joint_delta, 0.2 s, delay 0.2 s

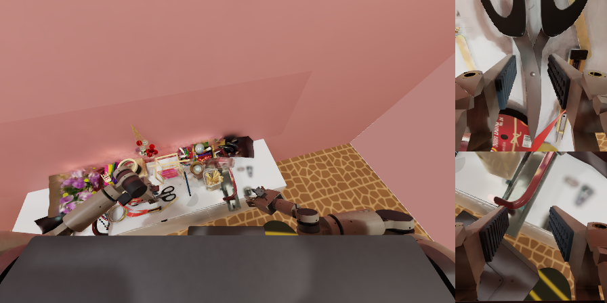R joints 132 -77 -7 106 4 -71 -118, 343 -111 165, 44 37 -82, 64 -76 0, 40. L joints -96 -81 130 -94 -7 88 32, 365 377 43, 0 0 -100, -95 -31 0, 31. Base. Head 0 58. Camera 129 -2 878, 53 -1 -85, 0 -100 0

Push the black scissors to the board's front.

R500500500500500500500501 L506499495543506450505470 B500500500
